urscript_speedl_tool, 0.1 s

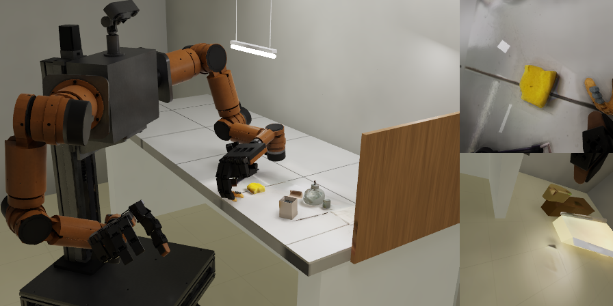R -207 735 1211, 72 64 -27, 35 0 94, 150, tips -94 -46 167, -184 -207 115, -160 -231 111, -37 -90 42, -19 -109 34. L 15 813 1845, 2 100 4, 0 4 -100, 87, tips -97 65 156, -129 156 153, -104 176 151, -37 91 43, -18 109 35. Camera 854, 0 34 94, 100 0 0

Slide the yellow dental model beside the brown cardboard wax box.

speedl(in_tool([0.000, 0.000, 0.000, 0.00, 0.00, 0.00]), a=5) # right
rq_move(0) # right
set_thumb([0.000, 0.000, 0.000]) # right
set_index([0.000, 0.000, 0.000]) # right
set_middle([0.000, 0.000, 0.000]) # right
set_ring([0.000, 0.000, 0.000]) # right
set_little([0.000, 0.000, 0.000]) # right
speedl(in_tool([0.001, 0.001, 0.014, 0.00, 0.00, 0.00]), a=5) # left
rq_move(109) # left
set_thumb([0.000, 0.000, 0.000]) # left
set_index([0.000, 0.000, 0.000]) # left
set_middle([0.000, 0.000, 0.000]) # left
set_ring([0.000, 0.000, 0.000]) # left
set_little([0.000, 0.000, 0.000]) # left
